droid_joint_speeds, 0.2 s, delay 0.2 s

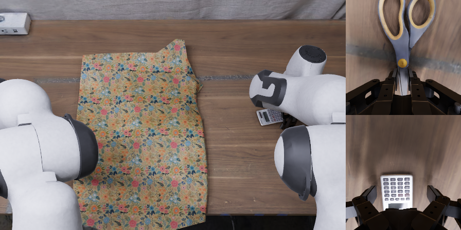R joints 3 37 -10 -111 13 146 18, 608 -321 21, -2 2 -100, -98 -19 2, 85. L joints -7 45 35 -105 -37 137 85, 563 530 28, -2 -1 -100, -99 -16 2, 16. Camera 35 32 1146, 46 -1 -89, -1 -100 0

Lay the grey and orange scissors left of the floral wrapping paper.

[-0.01, 0.00, 0.00, 0.00, 0.01, -0.01, 0.00, 0.00, 0.00, -0.01, 0.00, -0.01, 0.00, 0.00, 0.00, 1.00]
